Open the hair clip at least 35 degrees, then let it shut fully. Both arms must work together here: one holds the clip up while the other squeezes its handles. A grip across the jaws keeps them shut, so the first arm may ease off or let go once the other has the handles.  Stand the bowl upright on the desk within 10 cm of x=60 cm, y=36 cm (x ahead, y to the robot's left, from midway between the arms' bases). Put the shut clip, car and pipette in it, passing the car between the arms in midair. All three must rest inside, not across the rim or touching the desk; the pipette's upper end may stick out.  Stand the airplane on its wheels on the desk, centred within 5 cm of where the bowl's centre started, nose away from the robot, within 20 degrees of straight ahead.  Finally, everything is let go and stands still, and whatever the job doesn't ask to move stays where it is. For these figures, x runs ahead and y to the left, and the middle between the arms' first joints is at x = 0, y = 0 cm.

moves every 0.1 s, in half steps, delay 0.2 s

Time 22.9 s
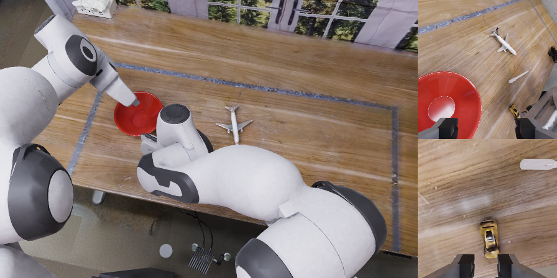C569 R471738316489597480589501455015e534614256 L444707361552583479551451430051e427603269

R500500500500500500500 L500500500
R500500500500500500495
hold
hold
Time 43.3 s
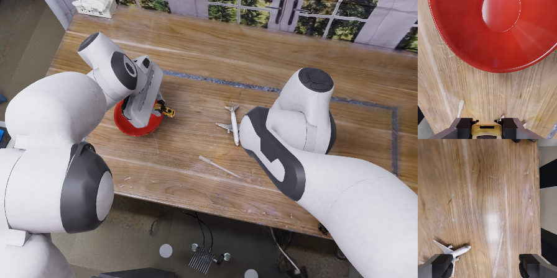C569 R540704328488599493473490404059e553593229 L462721361549585481518512598025e439606274

L433516505513502509500
L433528505510502508500
L434538507511504510500
L441538505510504508500
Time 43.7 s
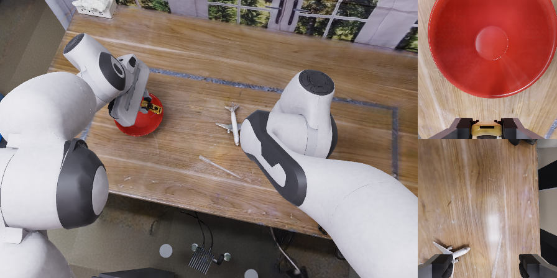C569 R541704327489599494473491404059e553592228 L451723364546588487517505598025e437607275

L447556503508504506500
L457562503505504505500
L468562504505502503500
L479558506
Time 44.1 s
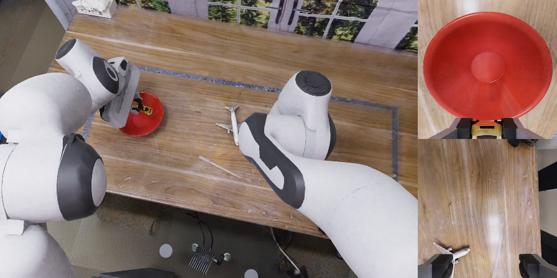C569 R541704327491599494473492404059e553592228 L443729365543590491517502599025e435609277

L487550507
L494542508
L498534509
L498528509
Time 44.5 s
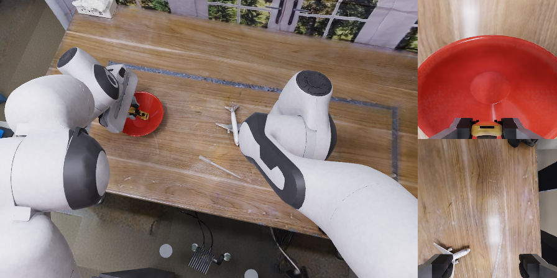C569 R541704327491599494473492404059e553592228 L439738365541591491518502598025e435613281

L500518508
L500516506
L500514506
L502516506
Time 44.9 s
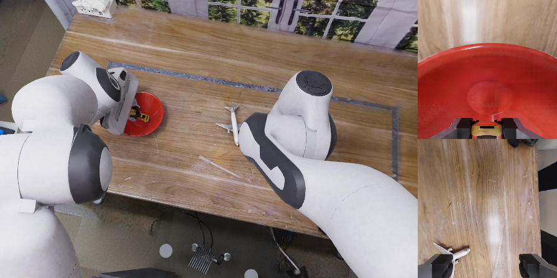C569 R541704327491599494473492404059e553592228 L438742366540591491518502598025e435615284

L501518504
L501516504
L501510504
L502506506
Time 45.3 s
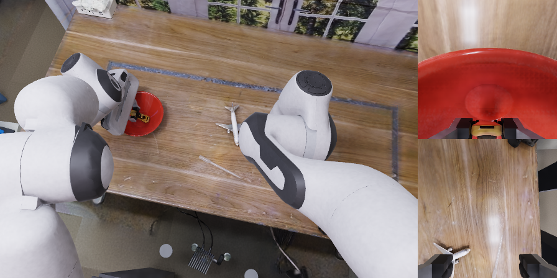C569 R541704327491599494473492404059e553592228 L438744366540591491518502598025e435617285

L502502506
L502500506
hold
hold
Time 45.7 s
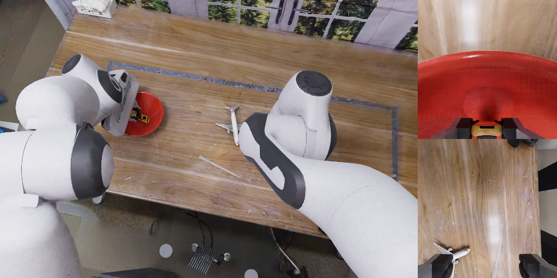C569 R541704327491599494473492404059e553592228 L438745366541591492518501598025e435617285

hold
hold
hold
hold
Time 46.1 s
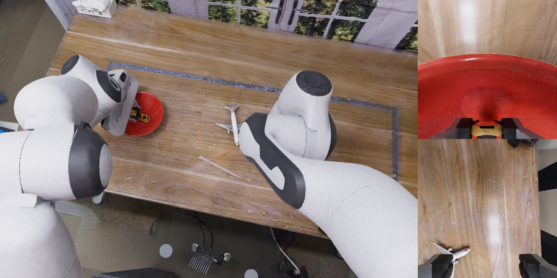C569 R541704327491599494473492404059e553592228 L438745366542590493518500598025e434618286

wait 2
L499500498500500500517
L499500498500500500517
L499500498500500500513
hold
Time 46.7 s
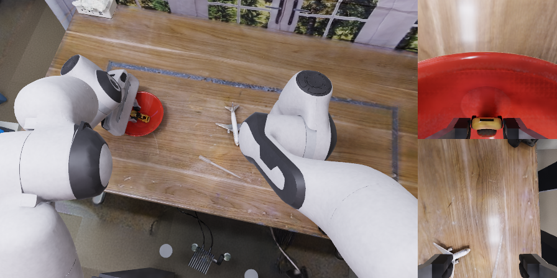C569 R541704327491599494473492404059e553592228 L439745366542590493518500598036e434618286

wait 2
L496492499
L492482500
L490458501
L489432499501502502500
L507414486499504504500
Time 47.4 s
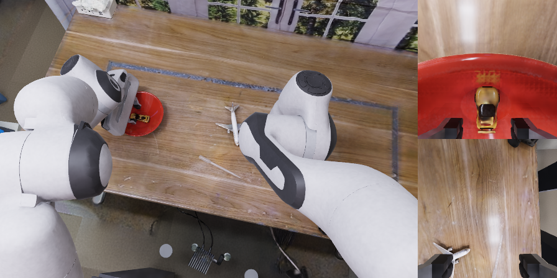C569 R541704327491599494473492404059e553592228 L438745367542590493518500598043e434617285

L525406469498506509500
L550424446497508513500
L572448427498510515500
L577468422498508517500
